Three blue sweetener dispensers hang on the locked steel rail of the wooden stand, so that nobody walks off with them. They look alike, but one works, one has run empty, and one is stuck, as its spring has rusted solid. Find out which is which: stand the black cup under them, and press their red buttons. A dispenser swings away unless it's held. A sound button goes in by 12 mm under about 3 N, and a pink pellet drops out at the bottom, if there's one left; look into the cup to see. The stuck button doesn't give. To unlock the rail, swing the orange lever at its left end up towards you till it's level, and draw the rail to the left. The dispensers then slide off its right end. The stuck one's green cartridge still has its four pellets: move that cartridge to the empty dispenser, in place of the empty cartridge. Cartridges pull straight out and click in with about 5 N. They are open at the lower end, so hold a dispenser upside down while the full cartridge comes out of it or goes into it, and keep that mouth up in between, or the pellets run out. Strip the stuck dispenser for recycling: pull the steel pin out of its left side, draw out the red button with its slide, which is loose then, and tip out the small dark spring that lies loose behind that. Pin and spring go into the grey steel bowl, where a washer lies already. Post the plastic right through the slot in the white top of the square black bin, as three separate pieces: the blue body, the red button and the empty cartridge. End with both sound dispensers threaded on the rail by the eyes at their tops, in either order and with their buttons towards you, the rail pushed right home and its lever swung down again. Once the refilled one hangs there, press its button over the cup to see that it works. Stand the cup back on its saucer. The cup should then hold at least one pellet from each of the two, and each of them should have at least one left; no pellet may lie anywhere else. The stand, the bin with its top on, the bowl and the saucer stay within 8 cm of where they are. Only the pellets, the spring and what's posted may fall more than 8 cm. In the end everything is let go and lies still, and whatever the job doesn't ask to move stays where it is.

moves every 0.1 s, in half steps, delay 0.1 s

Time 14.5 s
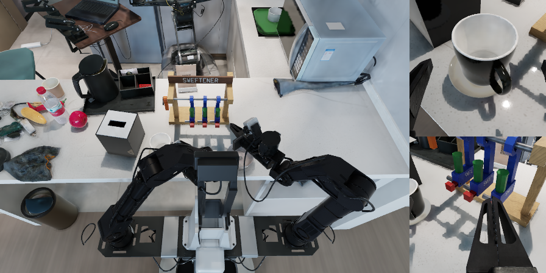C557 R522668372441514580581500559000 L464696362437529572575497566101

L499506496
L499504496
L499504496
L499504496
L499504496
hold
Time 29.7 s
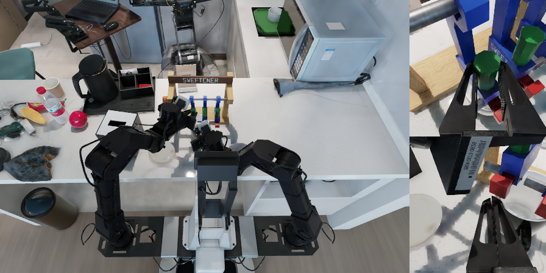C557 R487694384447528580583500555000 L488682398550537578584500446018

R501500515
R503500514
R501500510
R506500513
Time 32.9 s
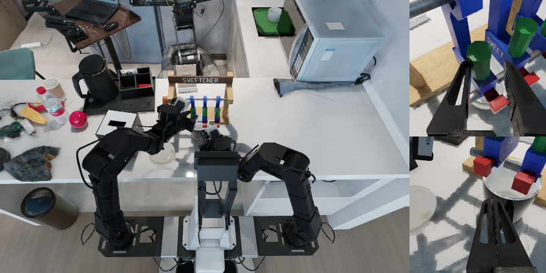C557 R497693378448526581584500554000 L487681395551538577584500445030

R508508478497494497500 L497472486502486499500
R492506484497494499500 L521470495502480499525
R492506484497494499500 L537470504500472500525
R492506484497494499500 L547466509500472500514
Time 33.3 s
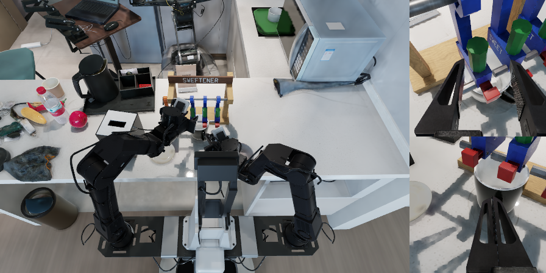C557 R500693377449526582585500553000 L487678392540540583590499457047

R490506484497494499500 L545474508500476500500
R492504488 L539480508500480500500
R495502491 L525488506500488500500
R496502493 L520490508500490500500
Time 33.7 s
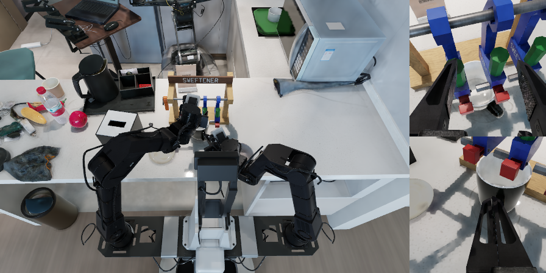C557 R500694376448527581584500554000 L495673393526540588596499472054

R499500496 L516490509500486500500
L520488508502488499500
L519490506502490499500
L515492506500490500500
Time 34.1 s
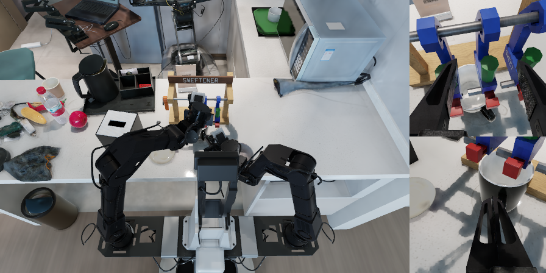C557 R500694375447527580584500555000 L497671394519541589598499480054

L515492508500490500500
L515490508502490499500
L511494507
L506498504
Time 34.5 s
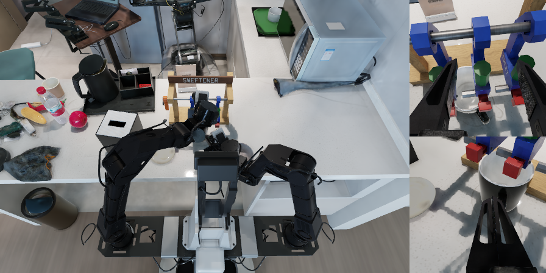C557 R500694375447527580584500555000 L500670394513541590599499486054

L499498504
L499498504
L499498504
L499498504
L499498504
hold
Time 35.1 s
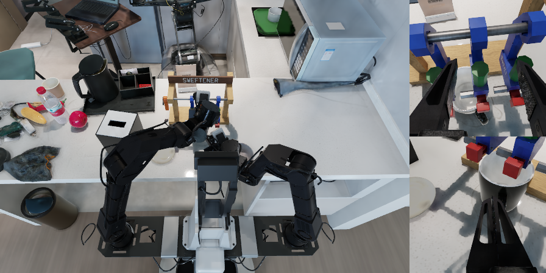C557 R500694375447527580584500555000 L500670394513541590599499486054

hold
hold
hold
L492498494500500500476
L486498490500500500476
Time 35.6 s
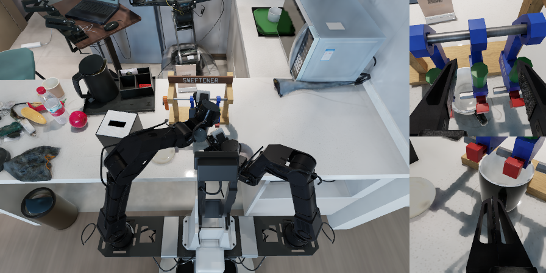C557 R500694375447527580584500555000 L500670394513541591599499486049

L481498487500500500486
L483496487
L484496489
L484498489
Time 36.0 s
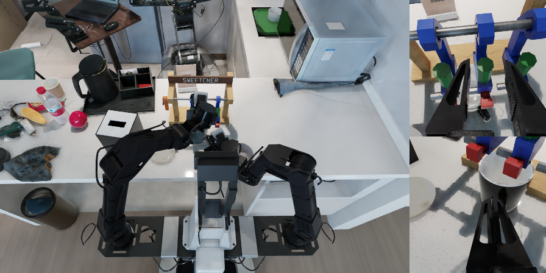C557 R500694375447527580584500555000 L498670393513540591599499486031

L484498489
L487498492
L491498497
L493498498
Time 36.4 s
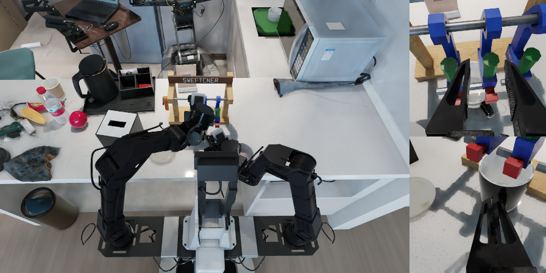C557 R500694375447527580584500555000 L496669391513540591599499486031

L496500499
L496500499
L496500499
L496500499
hold
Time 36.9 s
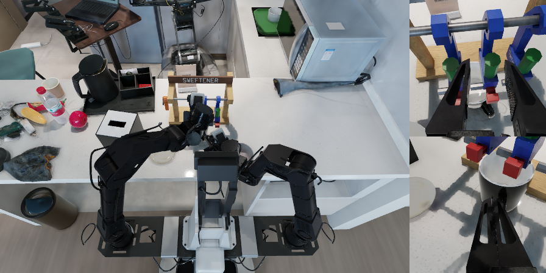C557 R500694375447527580584500555000 L496669391513540591599498487031

hold
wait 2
L501514502502516499500
L501526504502534499500
L493532504502534499500
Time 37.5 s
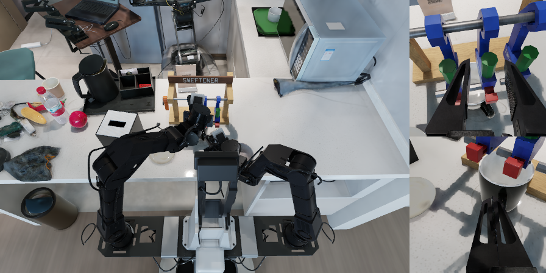C557 R500694375447527580584500555000 L497670391521539589597499477031

L491526505504528499500
L493518504502522499500
L495516504500516500500
L497512503501514497500
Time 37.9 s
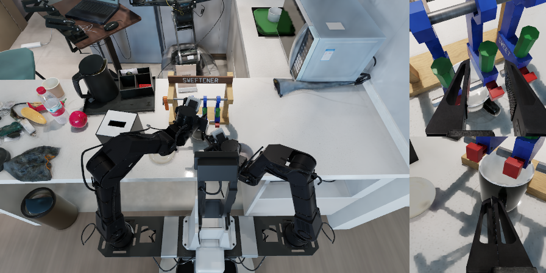C557 R500694375447527580584500555000 L496675392539538584591500458031

L499514503501516497500
L497518503500514500500
L497518505500514500500
L501512502500508500500
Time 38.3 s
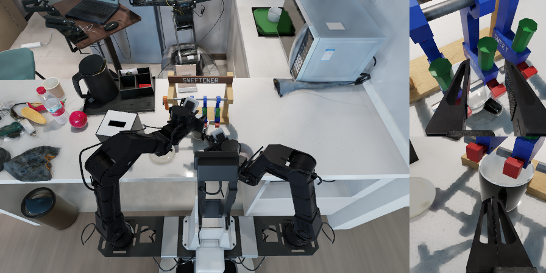C557 R500694375447527580584500555000 L496677392548537579586499448031

L499510503
L503504501
L503504501
L503504501
hold
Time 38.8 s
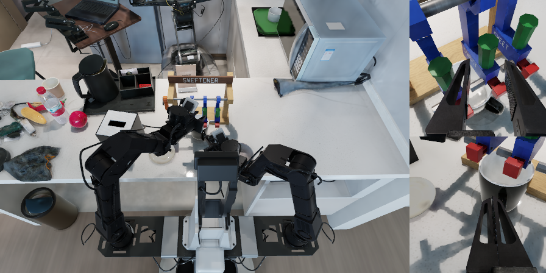C557 R500694375447527580584500555000 L496678392550537578585499447031

hold
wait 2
R498504507 L510504511
R497506511499500498500 L515510520
R499506515 L516514522
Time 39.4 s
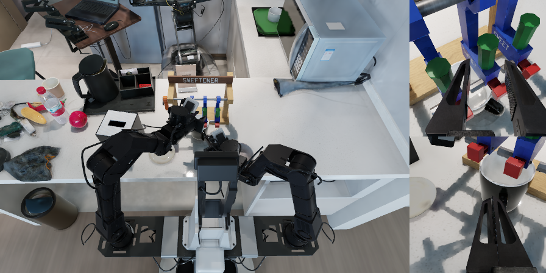C557 R499694375446527580583500556000 L497679393550537578585500447031

R498506520 L513512519
R501506521 L512508517
R500504519 L510506516
R500504519 L507506515
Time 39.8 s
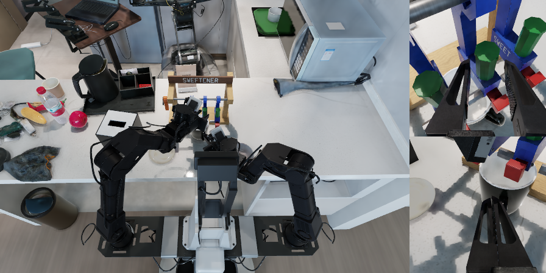C557 R499694377446528580583501556000 L499682397550538578585500447031

R501502516 L506504513
R502504512 L503502508502500499479
R503502508 L501500504502500499479
R503502508 L499500503500500500489
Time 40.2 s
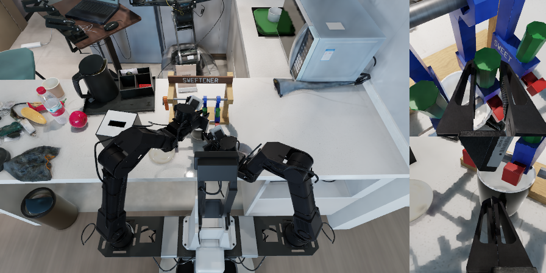C557 R499695379446528580583501556000 L500682398550537578585500447020

R503502508 L499498503500500500491
R503502508 L498500501500500500491
R501502504 L498500501500500500491
L501496496
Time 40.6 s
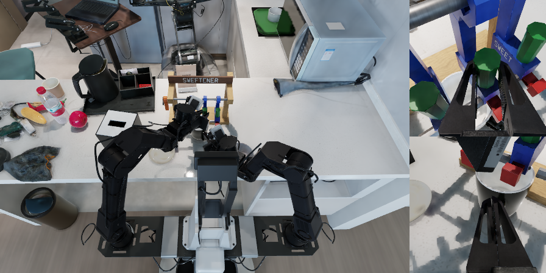C557 R499695379447528580583500555000 L500683398550537578585500447019

L501494491
L504494492
L504494494
L504496494
L503496495
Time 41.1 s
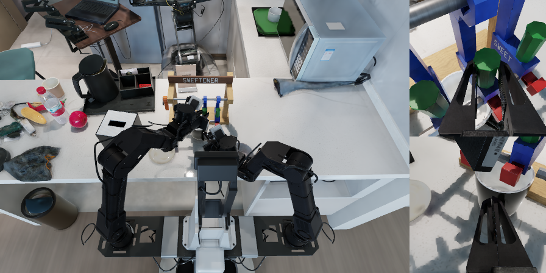C557 R499695379447528580583500555000 L500682398550537578584500446019

L503496495
L503496497
hold
hold
hold
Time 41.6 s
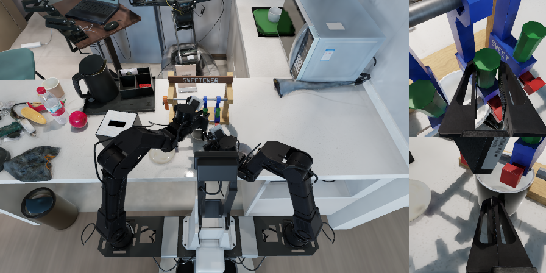C557 R499695379447528580583500555000 L501682398550538578584500446019

hold
R500500506
R502498512
R503498516
R503498514
R501498515
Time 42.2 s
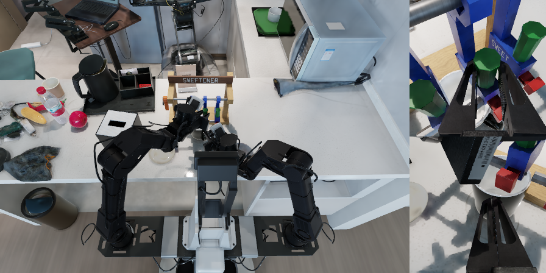C557 R499695382447528580583500555000 L501682397550538578584500446019

R501498515
R503496516
R503498514
R503500514
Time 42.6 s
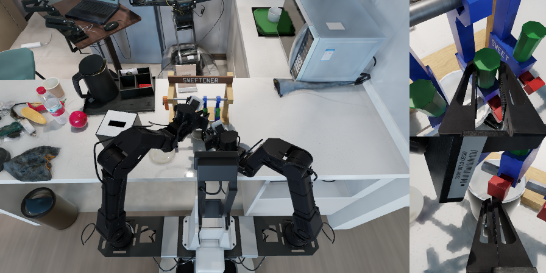C557 R500694384447528580583500555000 L501682397550538578584500446019

R501500515
R501500510
R504500511
R507500515
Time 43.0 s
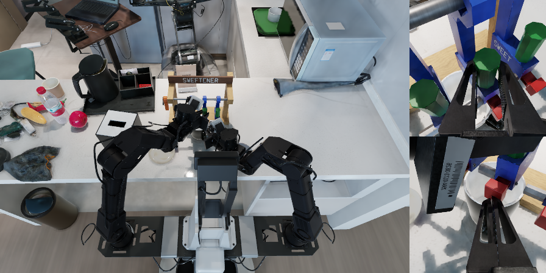C557 R499694386446528579583500556000 L500682398549537579585500447019

R507500515
R507500515
R504500518
R504500520
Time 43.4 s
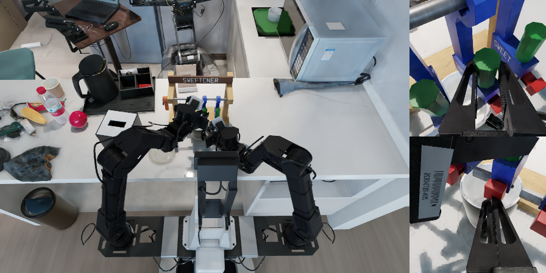C557 R500694388446528579583500556000 L500682398549537579585500447019

R505500521
R505500515
R506498513
R507498508 L503500497
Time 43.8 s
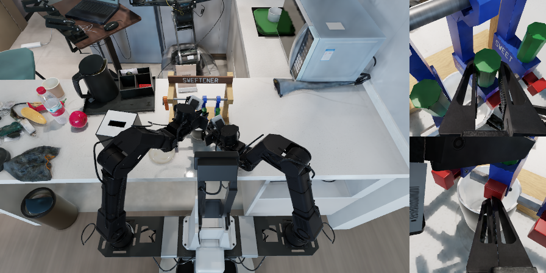C557 R499695390445528579582500557000 L500682398549537579585500447018

R507498508 L503500497
R507500508 L503500497
R507500508 L503500497
R507498508 L503500497
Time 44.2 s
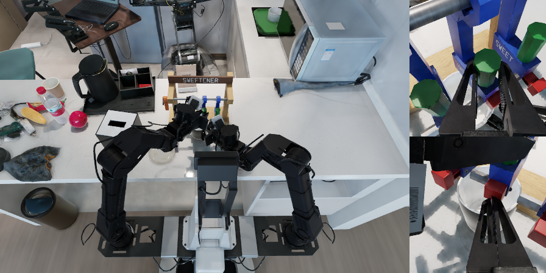C557 R499695390446529579582500557000 L500682398549537579585500447018

R506498506 L503500497
R504498507 L503498497
R504498507 L503498497
R504498505 L503500497
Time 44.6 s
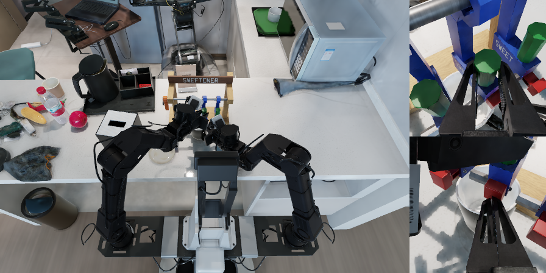C557 R500695390446529579582500557000 L500682398549537579585500447018

R504498505 L503500497
R504498505 L503498497
R504498505 L503498497
R504498505 L503498497
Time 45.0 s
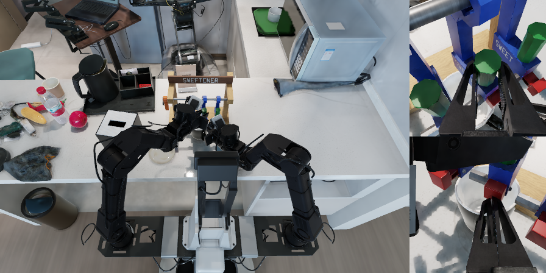C557 R500695390446529579583500556000 L500682398549537579585500447018

R504498505 L503498497
R501494485 L503500497
R501492464 L503500497
R495492447 L503498497502502499514
R490492440 L501500497500502500513
R489492442 L489494485500500500508
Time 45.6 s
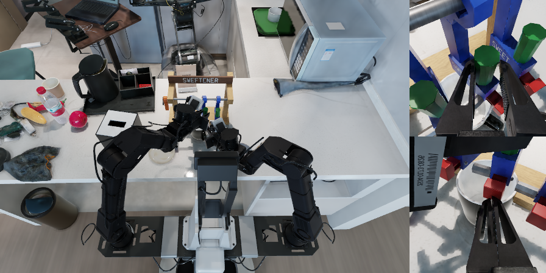C557 R501694386449528581585499553000 L501681397551536578584499446026

R489498441501494502500 L471492476
R494498449 L467488465
R497498454498498501500 L467482465
R509494465497502499534 L463486472
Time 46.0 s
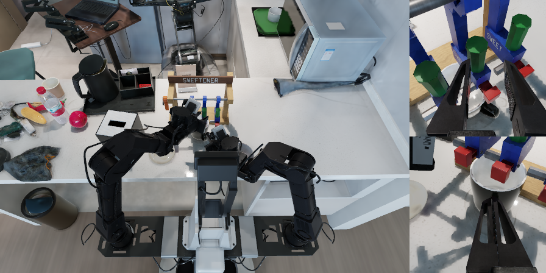C557 R501694378449527582585500553000 L498679391552537577583499445030

R517492469497504499534 L459488480
R537488473496512499524 L452494489
R548486473496516499505 L444494498
R530488477497508499500 L457498504
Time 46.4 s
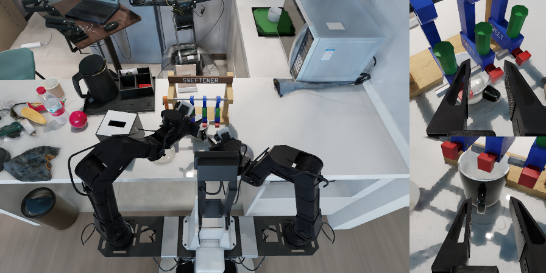C557 R508692376458529586590500544034 L491676387552536577583499444030

R525490479497506499500 L463502508
R529492480497508499500 L467506509
R527490478497506499500 L465508510
R519492481498504501500 L472506510
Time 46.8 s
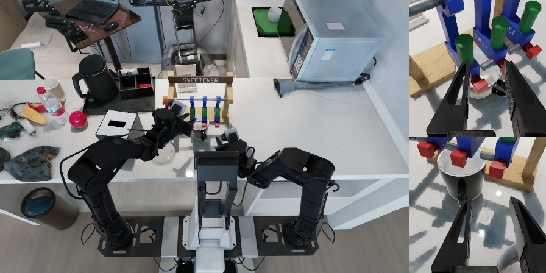C557 R515690374466530589593500536034 L486676387552536577583499445030

R507498483 L482510515
R497502486 L490512520
R494502487 L492514522
R492500488 L495518523
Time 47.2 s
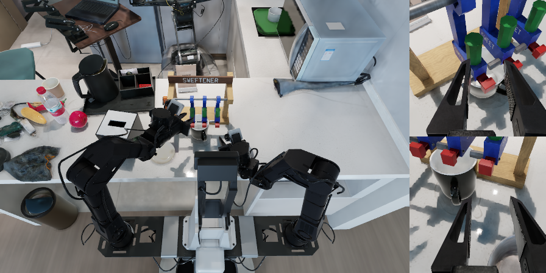C557 R518689373468530590594500533034 L484676388552536578583499445030

R492500488 L495514523
R492500488 L496514525
R495500491 L494512521
R498500494 L492512515
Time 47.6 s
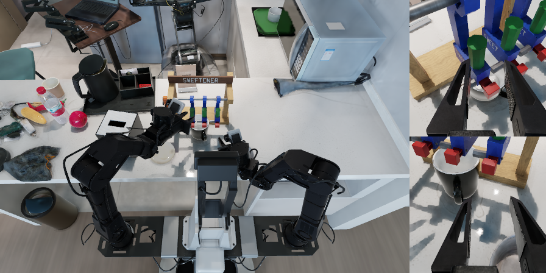C557 R517689373467530590594500534034 L485678391552536578583499445030

L493508511
L492508509
L492508509
L492508509
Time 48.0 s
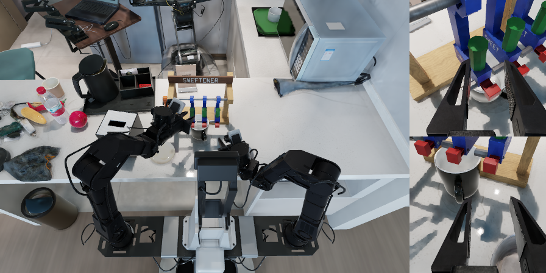C557 R517689372467531589594500535034 L485678391552536578584499445030

L494506506
L495502504
hold
hold
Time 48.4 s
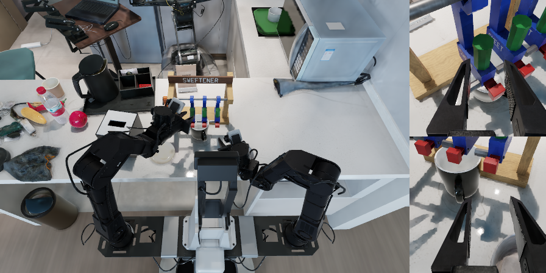C557 R517689372467531589594500535034 L484679392551537578584499446030

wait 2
L507508515
L511516528
L517522532
L520522529
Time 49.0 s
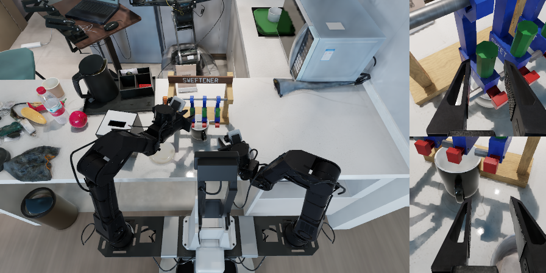C557 R517689372467531589594500535034 L485680395550536578584500446030

L515512518
L506506506500500500470
L502502499500500500470
L503500497500500500483
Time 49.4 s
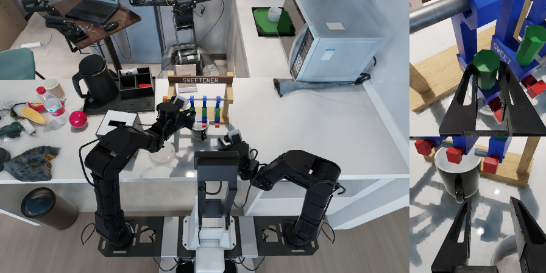C557 R517689372467531589594500535034 L487682399550537578584500446018

L503500497500500500483
L503500497500502500483
L501490497
L499480498
L501474497
L503466497499500498490
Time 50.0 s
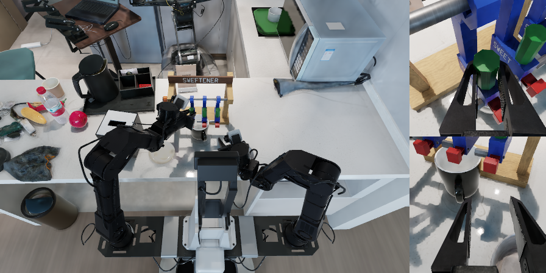C557 R517689372467531589594500535034 L487682398550539578584500446018

L506462492497500497490
L504456488494500496490
L504460494
L504464501507502496490
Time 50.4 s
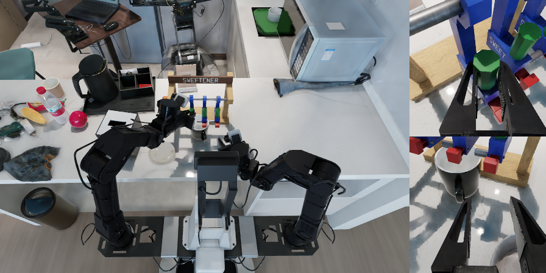C557 R517689372467531589594500535034 L487681396549545575584497446018

L506466504509500495490
L504466505509500495490
L506466504509500495490
L504466505508500493490
L503468503508500493490
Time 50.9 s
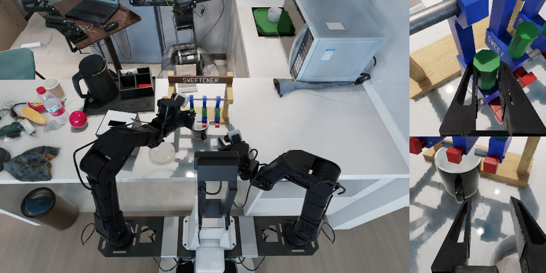C557 R517689372467531589594500535034 L487679396550545574584497446018

L501482502
L497520497495500504490
L499524496493500504490
L499520498495500504490
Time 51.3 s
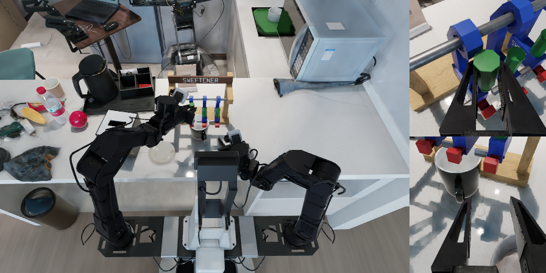C557 R517689372467531589594500535034 L488673397551539577584496446018

L499514498
L499508498
hold
hold
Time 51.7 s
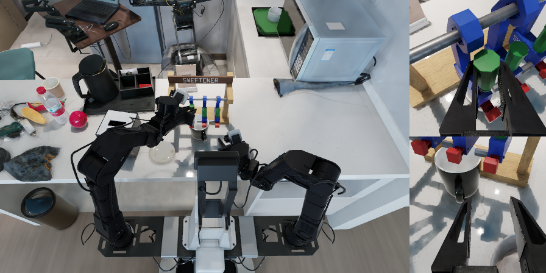C557 R517689372467531589594500535034 L488675397551540576584496446018

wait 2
L501498470
L499498441
L502494442
L488482445502498499490
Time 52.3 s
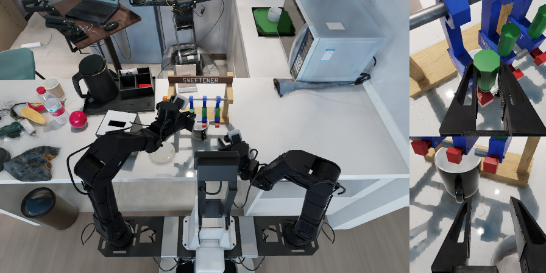C557 R517689372467531589594500535034 L488677390550542576584497446018

L475480439503496503490
L482482451
L465474472506496504490
L441472482507490508490
